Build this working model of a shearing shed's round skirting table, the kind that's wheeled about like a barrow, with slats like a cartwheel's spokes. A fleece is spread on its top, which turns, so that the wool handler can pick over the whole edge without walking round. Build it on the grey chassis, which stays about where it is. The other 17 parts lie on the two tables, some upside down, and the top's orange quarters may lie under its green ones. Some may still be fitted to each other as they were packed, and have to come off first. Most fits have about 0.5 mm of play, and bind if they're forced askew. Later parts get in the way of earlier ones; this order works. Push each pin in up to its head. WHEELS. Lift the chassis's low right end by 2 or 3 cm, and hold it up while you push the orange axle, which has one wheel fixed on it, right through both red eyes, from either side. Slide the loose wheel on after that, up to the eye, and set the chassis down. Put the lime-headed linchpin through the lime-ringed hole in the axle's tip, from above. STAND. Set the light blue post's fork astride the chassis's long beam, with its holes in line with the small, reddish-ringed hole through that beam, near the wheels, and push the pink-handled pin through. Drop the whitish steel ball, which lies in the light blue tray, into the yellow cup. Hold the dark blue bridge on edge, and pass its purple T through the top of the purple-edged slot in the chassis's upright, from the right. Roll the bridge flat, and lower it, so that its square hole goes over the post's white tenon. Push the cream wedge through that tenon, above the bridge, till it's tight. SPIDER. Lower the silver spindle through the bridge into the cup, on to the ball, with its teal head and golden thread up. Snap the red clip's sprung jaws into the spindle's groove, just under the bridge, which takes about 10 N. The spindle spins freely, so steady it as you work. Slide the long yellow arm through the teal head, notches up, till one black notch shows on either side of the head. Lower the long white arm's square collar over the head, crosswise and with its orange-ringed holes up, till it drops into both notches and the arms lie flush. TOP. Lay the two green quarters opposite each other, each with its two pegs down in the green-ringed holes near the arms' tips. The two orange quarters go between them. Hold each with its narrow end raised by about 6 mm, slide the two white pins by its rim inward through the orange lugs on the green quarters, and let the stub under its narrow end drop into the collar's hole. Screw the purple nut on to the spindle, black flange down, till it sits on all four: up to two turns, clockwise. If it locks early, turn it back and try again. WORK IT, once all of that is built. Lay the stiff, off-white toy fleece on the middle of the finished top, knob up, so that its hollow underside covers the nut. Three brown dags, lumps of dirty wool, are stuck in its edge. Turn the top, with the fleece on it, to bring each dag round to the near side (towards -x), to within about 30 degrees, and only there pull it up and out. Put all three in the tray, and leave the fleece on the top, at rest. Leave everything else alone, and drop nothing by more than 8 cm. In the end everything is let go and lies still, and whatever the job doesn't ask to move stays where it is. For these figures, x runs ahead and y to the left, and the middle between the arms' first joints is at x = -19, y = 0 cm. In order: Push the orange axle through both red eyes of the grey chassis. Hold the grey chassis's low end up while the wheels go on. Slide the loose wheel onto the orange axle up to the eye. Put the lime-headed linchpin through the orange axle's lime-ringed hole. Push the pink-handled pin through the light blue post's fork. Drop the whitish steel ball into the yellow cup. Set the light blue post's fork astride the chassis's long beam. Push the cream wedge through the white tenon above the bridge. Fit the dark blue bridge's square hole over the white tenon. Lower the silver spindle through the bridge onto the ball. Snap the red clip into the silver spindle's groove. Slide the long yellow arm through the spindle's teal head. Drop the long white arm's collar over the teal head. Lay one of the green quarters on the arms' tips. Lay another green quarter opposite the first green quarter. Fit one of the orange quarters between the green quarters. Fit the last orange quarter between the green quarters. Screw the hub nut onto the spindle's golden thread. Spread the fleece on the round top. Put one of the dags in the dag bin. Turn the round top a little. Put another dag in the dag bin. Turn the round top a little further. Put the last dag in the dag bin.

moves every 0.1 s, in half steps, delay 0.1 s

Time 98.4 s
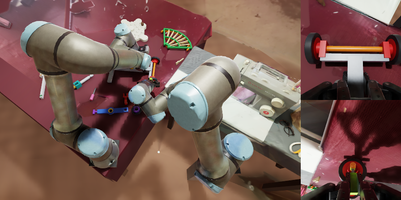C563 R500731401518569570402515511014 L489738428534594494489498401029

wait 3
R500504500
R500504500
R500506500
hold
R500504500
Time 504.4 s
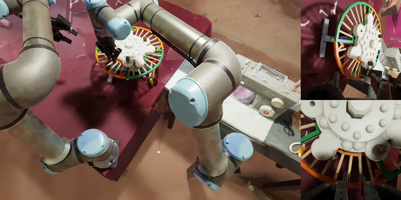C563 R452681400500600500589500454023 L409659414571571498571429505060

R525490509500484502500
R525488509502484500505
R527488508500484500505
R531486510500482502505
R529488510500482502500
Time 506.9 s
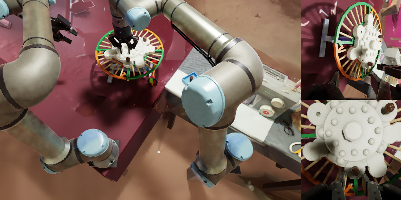C563 R468674406497600500600503492035 L409659414571571498571429505060

R506496502500496500500
R506498502
R506498502500496500500
R508496502
R508496502500496500500
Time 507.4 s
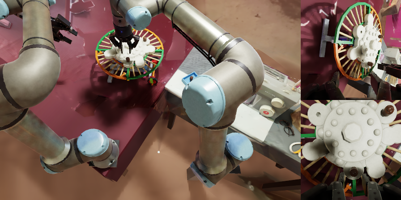C563 R469674406497600500600503495035 L409659414571571498571429505060

R504498502
hold
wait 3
R500512500
R500524498502500500500
R500530496
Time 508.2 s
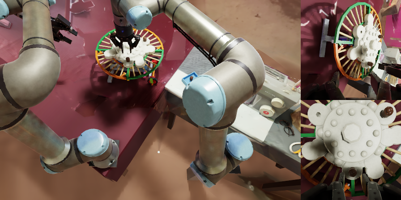C563 R470674406497600500600503496035 L409659414571571498571429505060

R500530496
R498528496502500498500
R498532496
R498534496
R498524498
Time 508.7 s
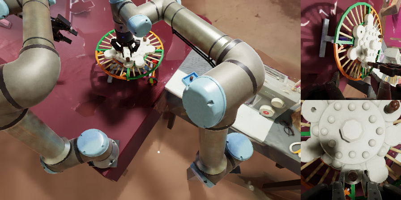C563 R470681406497600501600503496035 L409659414571571498571429505060

R498524498
R498526498
R500526498
R500518498
R500512500
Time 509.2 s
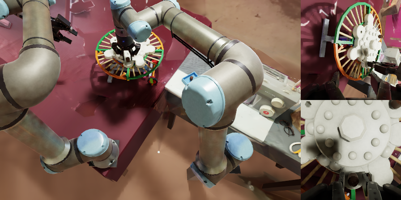C563 R470686406497600501600503496035 L409659414571571498571429505060

R498508500
R498506500
R500502498502500500466
R500500498502500500466
R500500498502500500467
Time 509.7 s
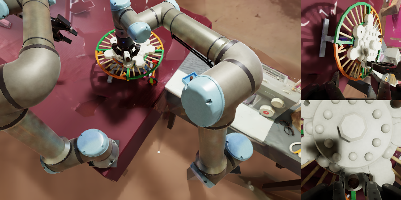C563 R470687406498600501600502496027 L409659414571571498571429505060

R500498498500500500480
R500498500500500500480
R500498500500500500480
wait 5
R500498500
R500492500
R500486500
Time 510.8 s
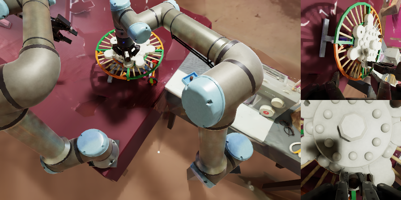C563 R470687406498600502600502496020 L409659414571571498571429505060

R500480498
R500476498
R502472498
R502468500
R502466500
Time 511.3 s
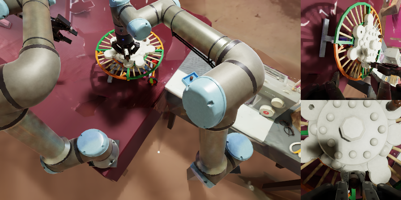C563 R470682405498600502600502496020 L409659414571571498571429505060

R500470500
R502470500
R502470500
R502478500
R500492500
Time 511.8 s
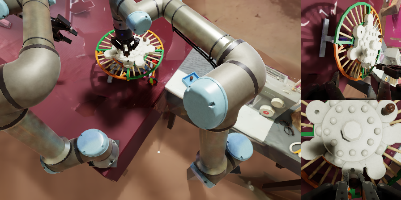C563 R470675405498600502600502496020 L409659414571571498571429505060

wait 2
R512500503
R545498507500494500490
R589494511500486498490
R627492511500478498490
R651494505500474498490
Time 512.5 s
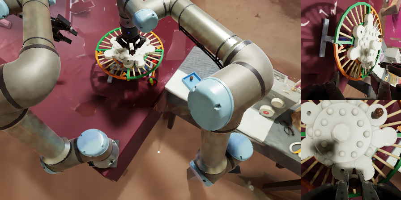C563 R482674407498600502600502503020 L409659414571571498571429505060

R660498497498472498490
R653502487498472498490
R635506482498474498490
R607508478500480500490
R569506486500488500490
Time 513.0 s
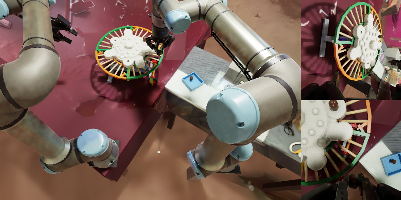C563 R515674404499600500597501524020 L409659414571571498571429505060

R532502492
R508502500
hold
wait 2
R508510504500498500490
R529534512500494500490
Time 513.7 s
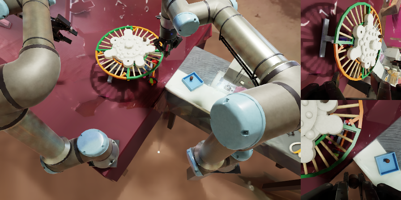C563 R519675403499600500597501526020 L409659414571571498571429505060

R560568525500488500490
R592600529500484498490
R616622525500480498490
R631636514500478498490
R636640500500478500490
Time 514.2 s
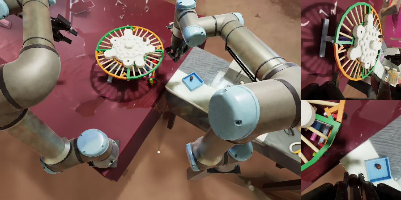C563 R536694408500600500593500536020 L409659414571571498571429505060

R633636484500478500490
R622622471500478500490
R602604464500480500490
R578578465500484500490
R547548475500492500490
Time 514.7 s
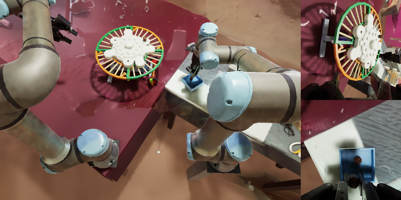C563 R563721403500600500586500551020 L409659414571571498571429505060

R521520489
R506504498
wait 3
R500506502
R500510502
R500522500
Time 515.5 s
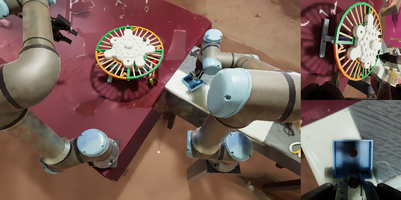C563 R567726401500600500585500553020 L409659414571571498571429505060

R500530498
R500530498
R500528500
R500530500
R500530500
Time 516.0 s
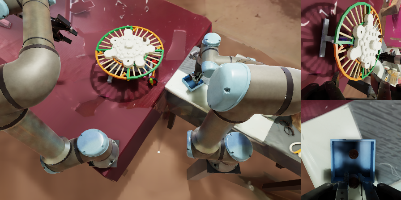C563 R567732401500600500585500553020 L409659414571571498571429505060

R500528500
R500526500
R500524500
R500516498
R500508500
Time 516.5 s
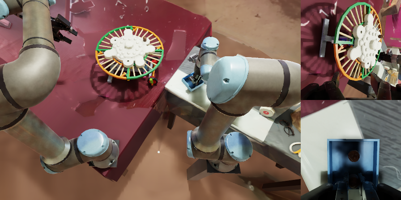C563 R567737401500600500585500553020 L409659414571571498571429505060

R500504498
R500502500500500500514
R500500500500500500510
R500500500500500500510
hold
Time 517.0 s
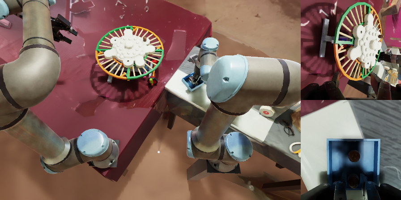C563 R567738401500600500585500553030 L409659414571571498571429505060

hold
hold
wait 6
R500490500
R500480500
R500468502
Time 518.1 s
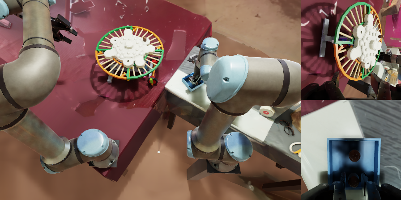C563 R567737401500600500585500553030 L409659414571571498571429505060

R500466502
R500464502
R500466502
R500468504
R500468502502500500491
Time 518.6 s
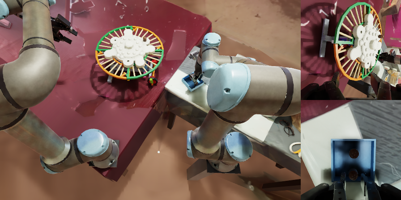C563 R567730401500600500585500553030 L409659414571571498571429505060

R500466502502500500491
R500464502502500500492
R500464502
R500464502
R500464502
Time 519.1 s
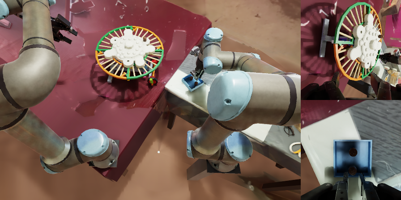C563 R567723401500600501585500553021 L409659414571571498571429505060

R500468502
R500468502
R500468502
R500464502
R500472502
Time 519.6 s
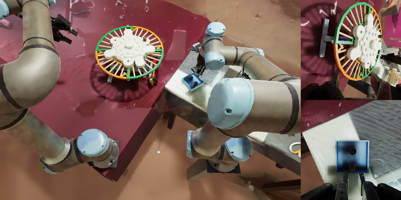C563 R567716401500600501585500553021 L409659414571571498571429505060

R500484502
R500496502
hold
hold
R483482511500494500500
R440442530500480500500
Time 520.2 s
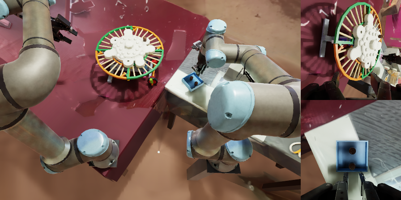C563 R567713401500600501585500553021 L409659414571571498571429505060

R384392543498464500500
R344360539498456498500
R343362521498458498500
R382400507500468500500
R444452499500484500500
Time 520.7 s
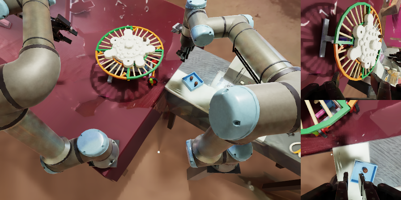C563 R541688408501600500568499574021 L409659414571571498571429505060

R484490499
hold
hold
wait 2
R463498512500490500500
R382496535500466500500
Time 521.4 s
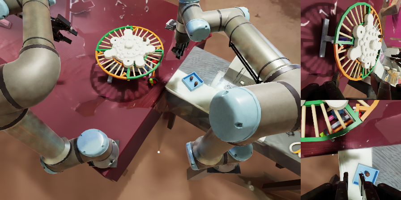C563 R536685408501600500564499577021 L409659414571571498571429505060

R300498548498442500500
R306504535498444500500
R391506512498470500500
R470504500500492500500
R500500500
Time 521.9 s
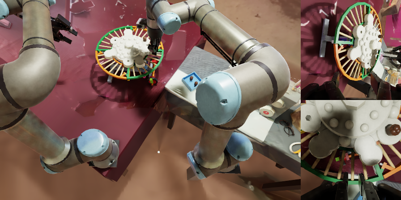C563 R505685415500600500538500592021 L409659414571571498571429505060

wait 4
R500508500
R500516500
R500526500
R500532500
R500536500
R500530500
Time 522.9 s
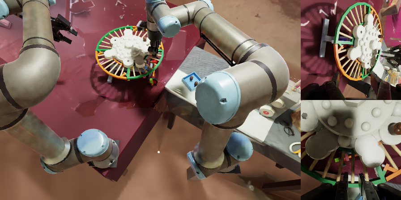C563 R505689415500600500538500592021 L409659414571571498571429505060

R500530500
R500530500
R500528500
R502524500
R502524500
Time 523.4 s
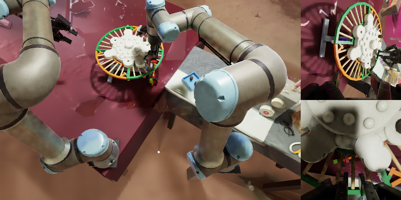C563 R505695415500600500538500592021 L409659414571571498571429505060

R502522498
R500518500
R500510498500502498495
R498506496500504498495
R495502490500508500495
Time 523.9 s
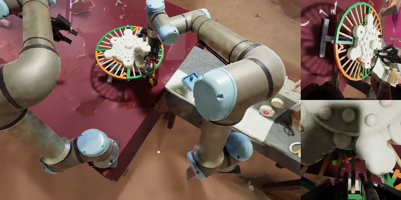C563 R505698415501600500539500592019 L409659414571571498571429505060

R493502484498510500500
R491502481500514500500
R491500479500514500500
R489500479500518500500
R487498477500520500500
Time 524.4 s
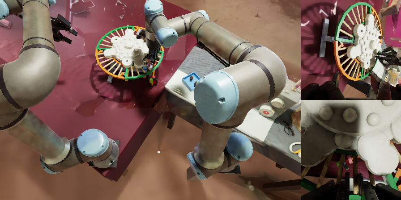C563 R504698412501600500547500588016 L409659414571571498571429505060

R482500473500522500500
R482500471500522500500
R485500479500518500500
R485500479500518500500
R483500477500520500500
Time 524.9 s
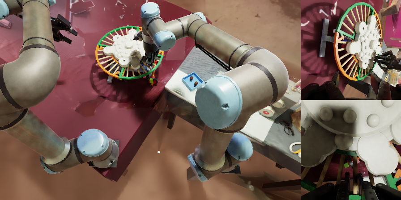C563 R500698407501600499560500580016 L409659414571571498571429505060

R481500475500522500500
R479500475500522500500
R477500475500522500500
R475500475500524500500
R475500477502524500500
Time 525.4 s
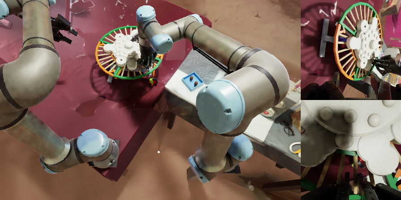C563 R496698402501600499573500569016 L409659414571571498571429505060

R475500479502524500500
R473500480502524500500
R473500480500524500500
R471500482500524502500
R471502484500524500500
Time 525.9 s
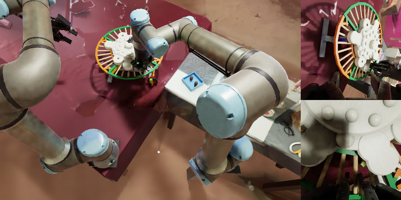C563 R490698397501600500584499554016 L409659414571571498571429505060

R469502486500524500500
R469502486500524500500
R469500486500524500500
R467500486500524500500
R467500490500524500500
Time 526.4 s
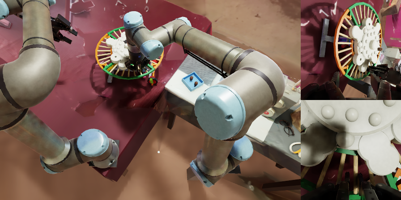C563 R483698394501600500593499537016 L409659414571571498571429505060

R469502490500524500500
R467502492500524500500
R465502492500524500500
R468502494500524500500
R468502494500524500500
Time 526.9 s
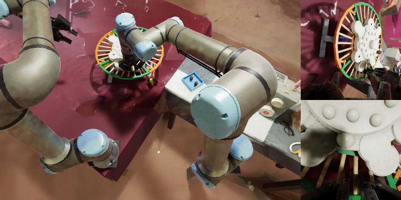C563 R476698392501600500598499519016 L409659414571571498571429505060

R466500496500524500500
R466500496500524500500
R466502498500524500500
R468502498500524500500
R466502500500524500500
